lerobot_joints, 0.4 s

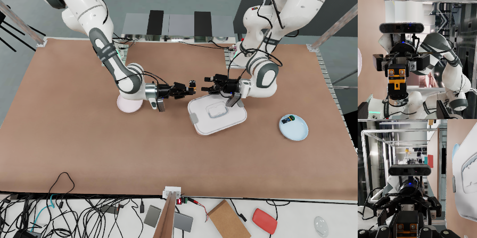R joints 32 27 8 -110 117 117 -54, 467 86 307, -2 100 1, -3 1 -100, 29. L joints 4 10 -17 -137 -97 97 55, 433 144 320, -6 -100 0, 1 0 100, 89. Camera 835 27 933, -33 0 -95, -2 100 0
{"right_j1.pos": 31.5, "right_j2.pos": 26.7, "right_j3.pos": 8.2, "right_j4.pos": -110.2, "right_j5.pos": 117.3, "right_j6.pos": 116.6, "right_j7.pos": -54.1, "right_grip.pos": 33, "left_j1.pos": 3.8, "left_j2.pos": 9.5, "left_j3.pos": -17.3, "left_j4.pos": -136.7, "left_j5.pos": -97.4, "left_j6.pos": 97.3, "left_j7.pos": 55.5, "left_grip.pos": 100}

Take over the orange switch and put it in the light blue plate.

{"right_j1.pos": 33.3, "right_j2.pos": 29.3, "right_j3.pos": 8.5, "right_j4.pos": -106.4, "right_j5.pos": 119.3, "right_j6.pos": 120.2, "right_j7.pos": -55.8, "right_grip.pos": 0, "left_j1.pos": 2.9, "left_j2.pos": 11.6, "left_j3.pos": -17.9, "left_j4.pos": -135.5, "left_j5.pos": -100.3, "left_j6.pos": 99.9, "left_j7.pos": 57.7, "left_grip.pos": 100}
